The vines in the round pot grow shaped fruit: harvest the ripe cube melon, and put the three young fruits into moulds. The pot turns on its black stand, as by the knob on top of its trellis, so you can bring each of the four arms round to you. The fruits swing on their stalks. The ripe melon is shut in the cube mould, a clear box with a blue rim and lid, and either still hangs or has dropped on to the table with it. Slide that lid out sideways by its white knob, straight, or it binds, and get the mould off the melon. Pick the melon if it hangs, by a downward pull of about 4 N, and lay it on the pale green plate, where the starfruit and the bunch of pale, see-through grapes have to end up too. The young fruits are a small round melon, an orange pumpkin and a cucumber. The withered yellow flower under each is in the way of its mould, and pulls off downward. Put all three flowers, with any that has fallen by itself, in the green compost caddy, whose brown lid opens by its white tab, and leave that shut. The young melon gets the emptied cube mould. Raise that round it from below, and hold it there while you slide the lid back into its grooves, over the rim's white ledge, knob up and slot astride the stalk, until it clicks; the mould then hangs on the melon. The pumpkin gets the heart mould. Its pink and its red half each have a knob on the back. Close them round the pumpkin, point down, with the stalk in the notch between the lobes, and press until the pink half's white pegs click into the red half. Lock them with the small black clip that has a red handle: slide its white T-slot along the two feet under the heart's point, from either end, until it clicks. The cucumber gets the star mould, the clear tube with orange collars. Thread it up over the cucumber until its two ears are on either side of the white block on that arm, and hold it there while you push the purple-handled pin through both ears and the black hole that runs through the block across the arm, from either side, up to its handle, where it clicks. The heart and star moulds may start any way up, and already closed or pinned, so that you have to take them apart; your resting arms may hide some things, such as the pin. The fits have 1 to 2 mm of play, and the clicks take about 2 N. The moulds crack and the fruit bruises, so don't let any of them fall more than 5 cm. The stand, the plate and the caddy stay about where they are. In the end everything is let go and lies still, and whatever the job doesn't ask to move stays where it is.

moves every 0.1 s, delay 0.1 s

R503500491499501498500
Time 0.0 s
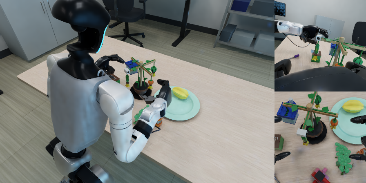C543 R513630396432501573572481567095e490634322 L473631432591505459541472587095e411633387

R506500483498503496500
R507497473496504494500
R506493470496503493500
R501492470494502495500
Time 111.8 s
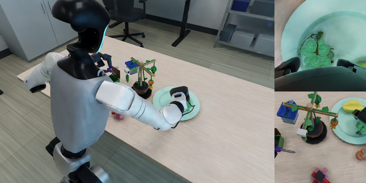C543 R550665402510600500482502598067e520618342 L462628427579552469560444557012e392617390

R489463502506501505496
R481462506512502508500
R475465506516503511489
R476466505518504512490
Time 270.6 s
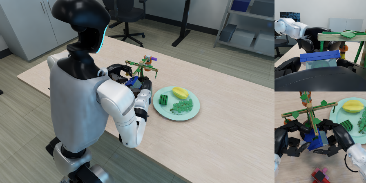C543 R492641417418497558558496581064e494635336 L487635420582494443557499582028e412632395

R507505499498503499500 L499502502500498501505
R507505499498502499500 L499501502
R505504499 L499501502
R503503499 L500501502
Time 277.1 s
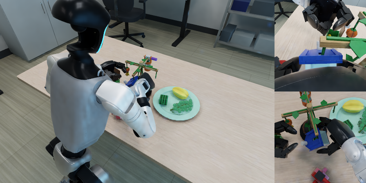C543 R493643416427552545547490588057e506630343 L479634426583495444556499583028e407629396

R500500500500500500460
R500500500500500500460
R500500500500500500460
hold
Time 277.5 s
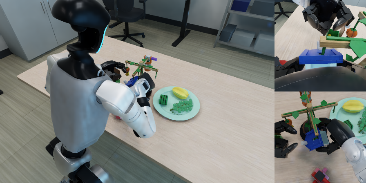C543 R493643416427552545547490588052e506631343 L479634426583495444556499583028e407629396

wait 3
R500500500501500502490
R500499501502500504490
R500499501503500508490
R500499501504501511490
R500499501505501513490
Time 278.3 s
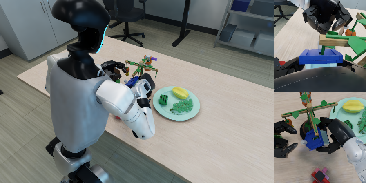C543 R494642416425547547548490587052e505631342 L479634426583495444556499583028e407629396

R500499501506501513490
R500498501506501513490
R500498501506500513490
R500498501506500513490
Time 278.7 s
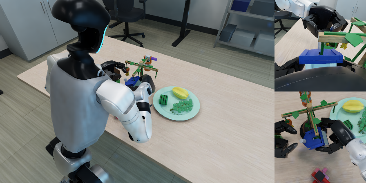C543 R494642416420532551551492586052e502633339 L479634426583495444556499583028e407629396

R499498500506500514490
R498499500505500514490
R498499500505500514490
R498499500506500514490
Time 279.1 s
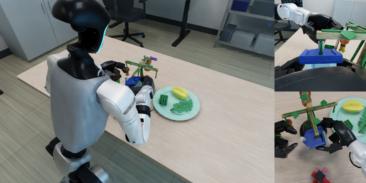C543 R495642416417517554554493584052e499634338 L479634426583495444556499583028e407629396

R498499500506500514490
R498499500506499514490
R498499500506499514490
R498499499506499514490
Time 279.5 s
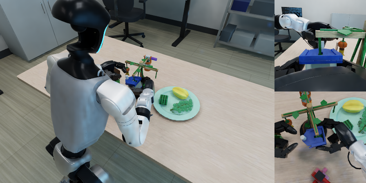C543 R495642416417501555555496583052e497635337 L479634426583495444556499583028e407629396

R498499499506500514490
R498499499505500512490
R498500500504500510490
R498500500502499506490
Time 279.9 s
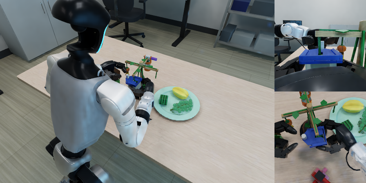C543 R495642416418486556556498582052e494635337 L479634426583495444556499583028e407629396

R497500500501499504490
R497500499
R497500499
R497500499
R497500500
R497500500
R498500500
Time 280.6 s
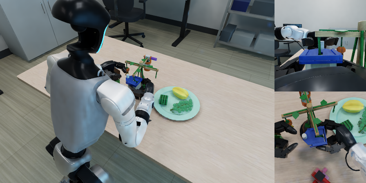C543 R495642416419483556557499582052e494635337 L479634426583495444556499583028e407629396

R498500500
R498500500
R498500500
R498500500
R498500500
R498500500
R498500500
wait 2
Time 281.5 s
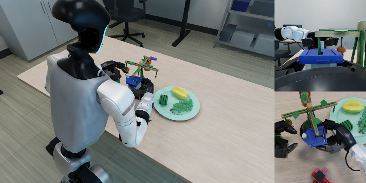C543 R495642416419482556557499582052e494635337 L479634426583495444556499583028e407629396

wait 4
L505500497501501500500
L509500494502501501500
L512501492503501501500
L509501493
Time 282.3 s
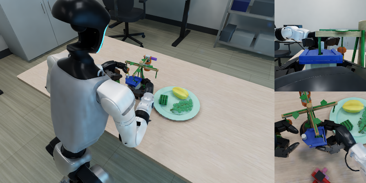C543 R494642416419482555556500583052e494635337 L480634425582496444556498583028e408630396

L508501494
L507500494502501500500
L509500494
L509500494502502501500
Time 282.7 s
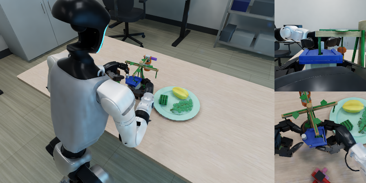C543 R494642416419482555556500583052e494635337 L483635424582497443557497582029e409630397

L509500493
L507500494
L504500496
L502500498
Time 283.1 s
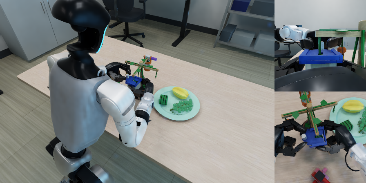C543 R494642416419482555556500583051e494635337 L485635422582499442558496582029e411631397

L502500498
L502500498
L502500498
L501499499
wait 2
L501499499501500500470
L501500499501500500470
